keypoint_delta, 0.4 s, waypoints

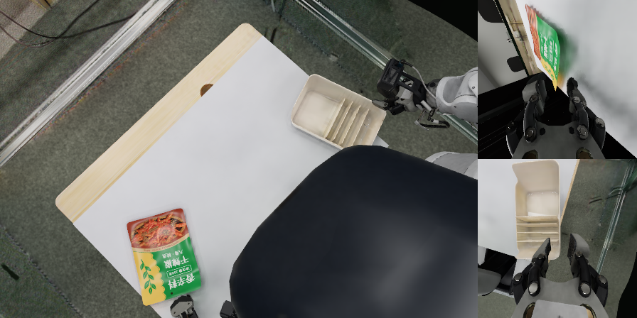R 367 972 359, -59 76 26, 46 5 88, 34. L -142 1058 -176, -46 50 73, 26 86 -43, 38. Camera 1104, 0 98 19, 100 0 0

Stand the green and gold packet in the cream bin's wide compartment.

R489535507502500504497499497 L500500499502505498500497502
